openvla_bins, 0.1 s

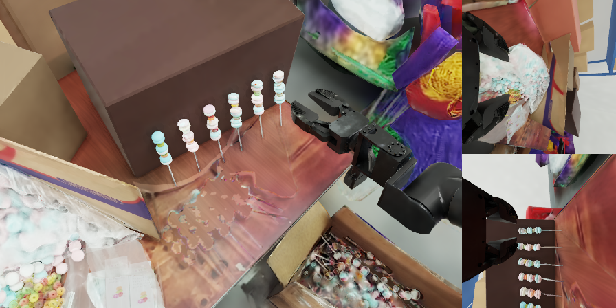R 170 -125 851, -55 -59 60, -83 47 -30, 40. L -518 323 467, 0 -44 90, 100 6 3, 82. Camera 853, 4 -47 -88

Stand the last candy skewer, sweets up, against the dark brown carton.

done
